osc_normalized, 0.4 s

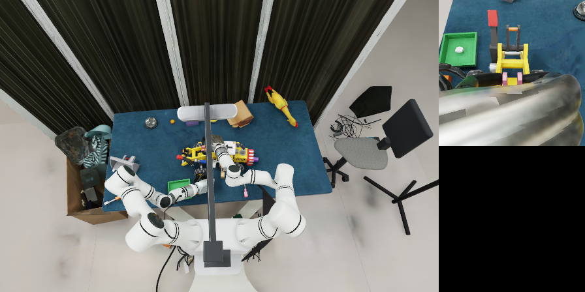R 446 57 156, -1 72 -70, 100 1 0, 24, tips -6 91 121, -20 114 148, -18 82 83, -33 77 73, -53 77 67. L 334 74 47, 69 19 -70, -1 -96 -27, 24, tips -5 94 135, 14 115 159, 19 77 104, 39 77 99, 54 76 80. Camera -154 7 1356, 45 -3 -89, -6 -100 0

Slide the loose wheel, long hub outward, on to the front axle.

[0.000, 0.000, 0.000, 0.000, 0.000, 0.000, 1.00, 0.000, 0.000, 0.000, 0.000, 0.000, 0.000, 0.000, 0.000, 0.000, 0.000, 0.000, 0.000, 0.000, 0.000, 0.000, 0.065, -0.001, -0.001, 0.000, 0.000, 0.000, 1.00, 0.000, 0.000, 0.000, 0.000, 0.000, 0.000, 0.000, 0.000, 0.000, 0.000, 0.000, 0.000, 0.000, 0.000, 0.000]
